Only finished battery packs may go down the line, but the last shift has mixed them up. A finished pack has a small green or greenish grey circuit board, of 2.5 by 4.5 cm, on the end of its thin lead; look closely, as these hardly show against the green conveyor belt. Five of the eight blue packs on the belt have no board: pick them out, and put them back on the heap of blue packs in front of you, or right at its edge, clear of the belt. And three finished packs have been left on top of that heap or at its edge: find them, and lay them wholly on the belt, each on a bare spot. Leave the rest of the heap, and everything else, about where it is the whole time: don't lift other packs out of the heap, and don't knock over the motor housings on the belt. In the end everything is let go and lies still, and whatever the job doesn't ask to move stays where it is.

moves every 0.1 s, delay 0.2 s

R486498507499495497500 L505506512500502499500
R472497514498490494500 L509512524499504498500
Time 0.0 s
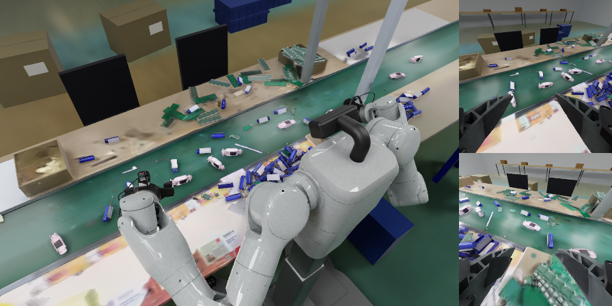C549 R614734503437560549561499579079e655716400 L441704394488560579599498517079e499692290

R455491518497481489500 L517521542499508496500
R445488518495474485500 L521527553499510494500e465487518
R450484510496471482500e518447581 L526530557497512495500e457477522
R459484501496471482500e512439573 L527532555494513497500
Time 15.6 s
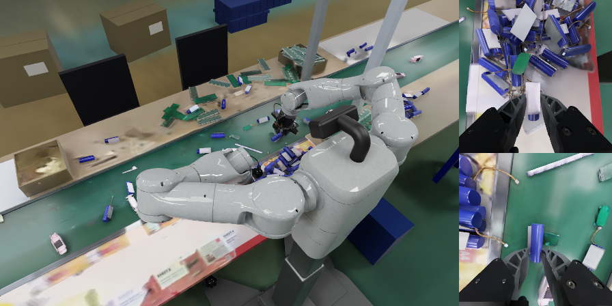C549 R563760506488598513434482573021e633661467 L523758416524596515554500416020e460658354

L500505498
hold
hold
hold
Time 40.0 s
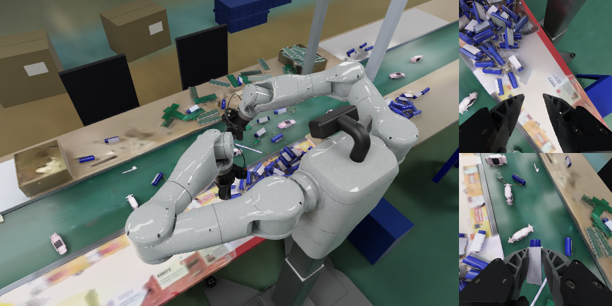C549 R507735473454589500479489597021e611656468 L502729399514599499495500400034e461659328

R568496488497494499490
R568496488497493499490
R567496488496493499490
R567497489496494500490
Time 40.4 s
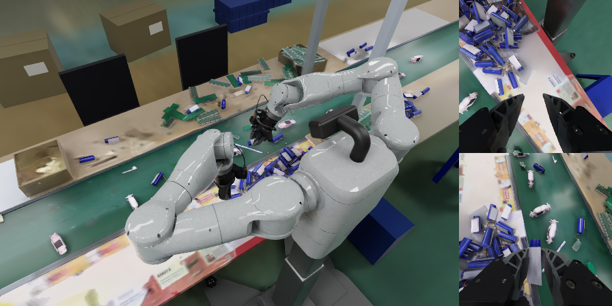C549 R534734467456589491467494594021e637653465 L502729399514599499495500400034e461659328

R567497488497494500490e562508466
R561512489497495500490e551514466
R552527489496496501490
R533538491497498500490
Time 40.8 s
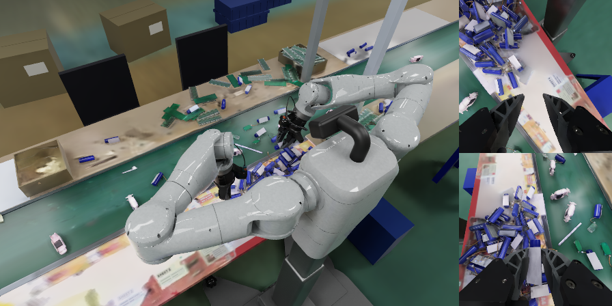C549 R560735462457589483458497590021e657654455 L502729399514599499495500400034e461659328

R514540495
R504532498
R503524499
R501512500
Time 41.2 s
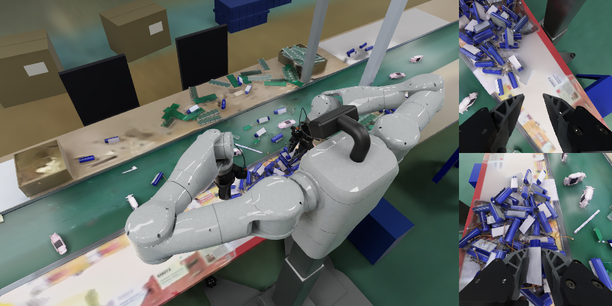C549 R569749460457588480456499590021e663657451 L502729399514599499495500400034e461659328

R501504501
hold
hold
R500500501500500500514
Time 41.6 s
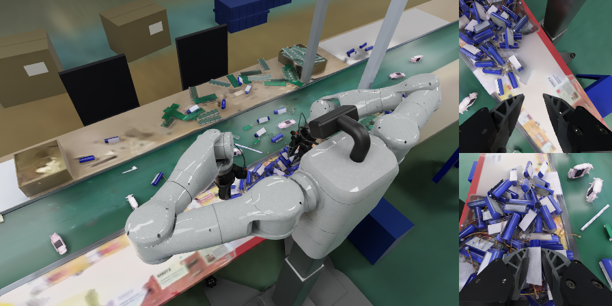C549 R569752459458588480456500590021e662658452 L502729399514599499495500400034e461659328

R500500501500500500513
R502487503501500496510
R505475504503500493500
R504457507506499491500
R508447507507500488500
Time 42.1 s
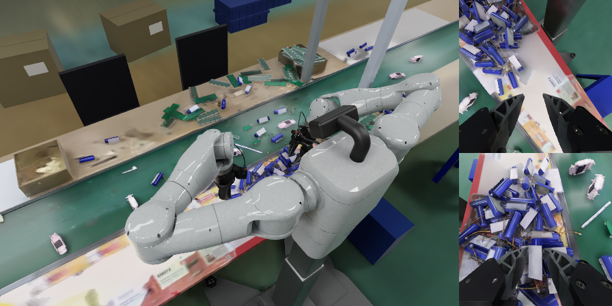C549 R570748460463591481456501590032e662656452 L502729399514599499495500400034e461659328

R504452508507500491500
R501463507506499494500
R500481504503499496500
R498493502
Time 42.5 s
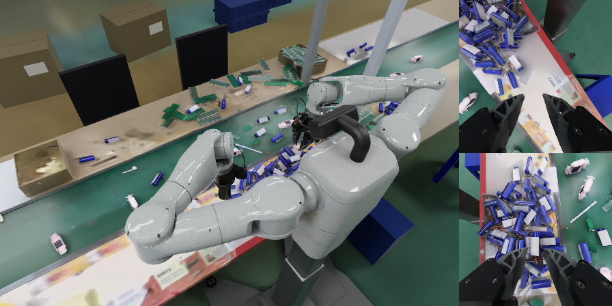C549 R574731462478597488456501590032e662653452 L502729399514599499495500400034e461659328

Re501504499
hold
hold
hold
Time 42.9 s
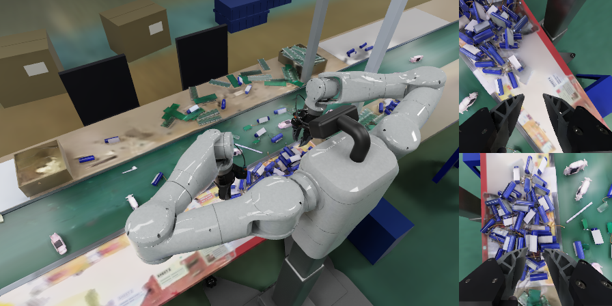C549 R573729463479597489455500589032e661652452 L502729399514599499495500400034e461659328

hold
hold
hold
hold
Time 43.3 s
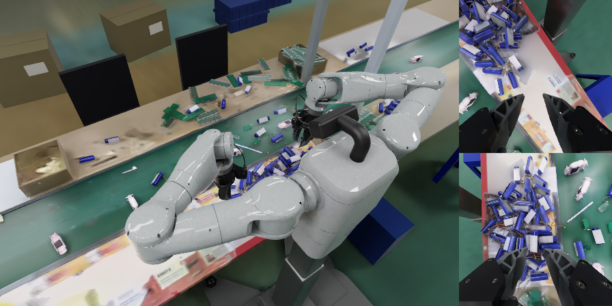C549 R574729463479597489455501589032e662652452 L502729399514599499495500400034e461659328

hold
hold
hold
hold
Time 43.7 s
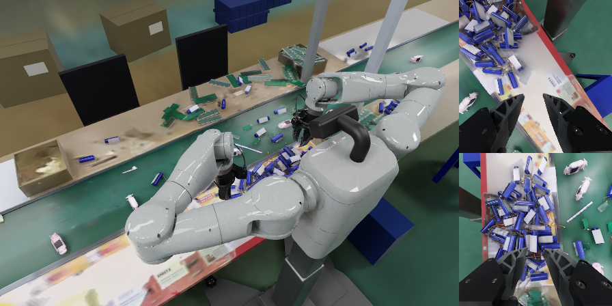C549 R574729463479597489455500590032e662652452 L502729399514599499495500400034e461659328

hold
hold
hold
hold
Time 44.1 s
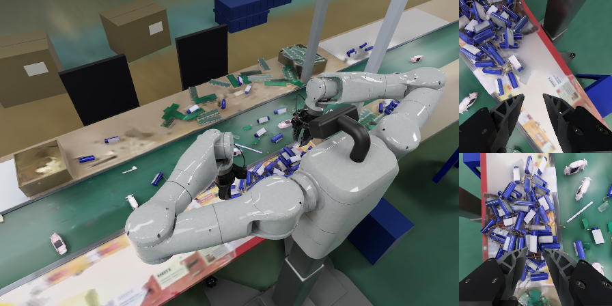C549 R574729463479597489455500590032e662652452 L502729399514599499495500400034e461659328

hold
hold
hold
hold
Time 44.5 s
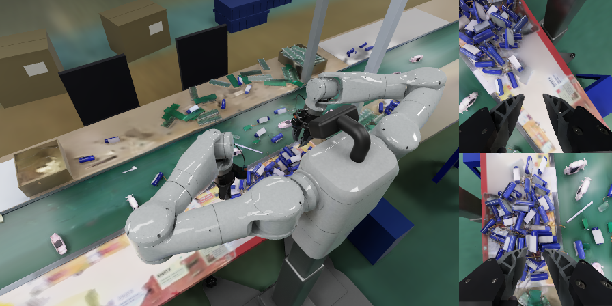C549 R574729463479597489455500590032e662652452 L502729399514599499495500400034e461659328

done
